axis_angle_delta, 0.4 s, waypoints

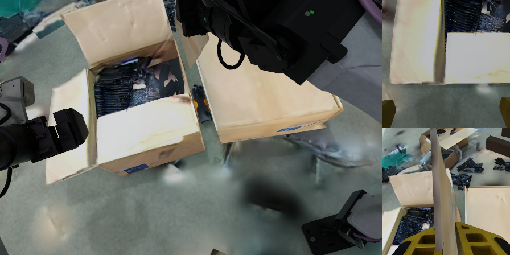R 381 -43 411, 89 18 -41, 9 -97 -24, 7. L 277 271 318, 50 -1 -87, 1 -100 1, 94. Camera 12 -3 720, 44 6 -90, -25 -95 -19

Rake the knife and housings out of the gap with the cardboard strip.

right position: 0.5 2.6 0.1; rotation: -0.91 -0.17 -0.38 11.5; gripper: 0.0
